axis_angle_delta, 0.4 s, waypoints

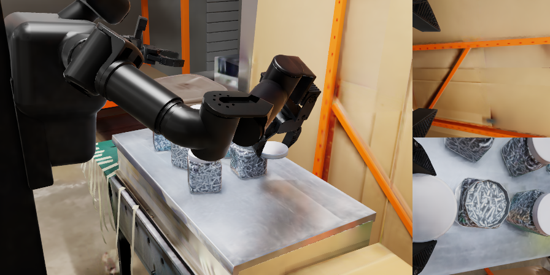R 472 -233 274, 1 43 -90, 100 0 1, 90. L 484 332 418, 94 -25 -23, -26 -96 -2, 103. Camera -245 -1157 813, 44 81 -39, 88 -48 0

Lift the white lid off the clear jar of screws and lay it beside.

right position: -0.1 -1.5 -5.8; rotation: -0.08 0.90 -0.43 0.5; gripper: 7.2
